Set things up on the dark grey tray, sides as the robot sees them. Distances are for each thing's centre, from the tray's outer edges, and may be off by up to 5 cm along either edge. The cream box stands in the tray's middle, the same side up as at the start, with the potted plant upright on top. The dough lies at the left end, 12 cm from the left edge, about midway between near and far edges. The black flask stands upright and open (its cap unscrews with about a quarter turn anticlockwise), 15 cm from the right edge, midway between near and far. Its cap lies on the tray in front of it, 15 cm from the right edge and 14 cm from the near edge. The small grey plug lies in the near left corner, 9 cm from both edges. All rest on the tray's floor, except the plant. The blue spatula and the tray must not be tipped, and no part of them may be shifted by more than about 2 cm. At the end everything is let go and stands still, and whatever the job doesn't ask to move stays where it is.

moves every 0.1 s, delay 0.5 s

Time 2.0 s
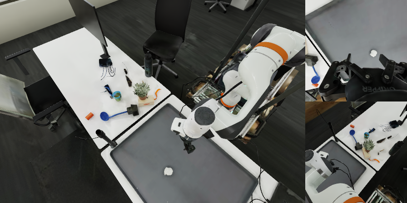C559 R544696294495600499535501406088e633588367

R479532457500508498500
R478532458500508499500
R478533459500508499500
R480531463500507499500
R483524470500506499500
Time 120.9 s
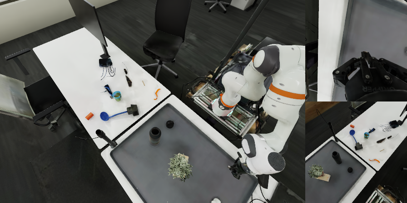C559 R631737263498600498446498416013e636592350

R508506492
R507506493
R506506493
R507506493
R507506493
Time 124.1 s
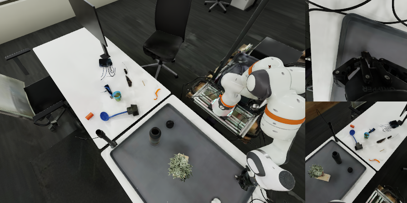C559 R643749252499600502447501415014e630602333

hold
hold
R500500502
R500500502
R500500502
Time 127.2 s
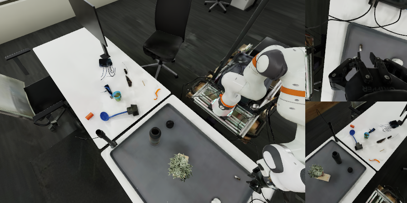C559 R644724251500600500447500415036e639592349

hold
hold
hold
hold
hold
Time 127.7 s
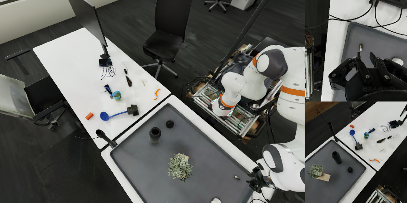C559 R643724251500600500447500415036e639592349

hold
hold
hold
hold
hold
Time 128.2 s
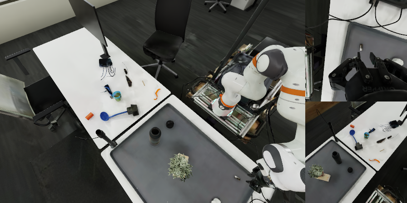C559 R643724251500600500447500415036e639592349

hold
hold
hold
hold
hold
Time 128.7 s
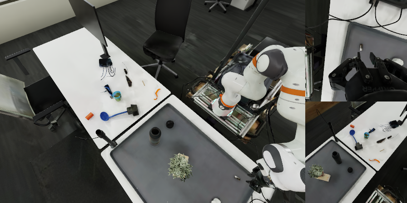C559 R643724251500600500447500415036e639592349

done
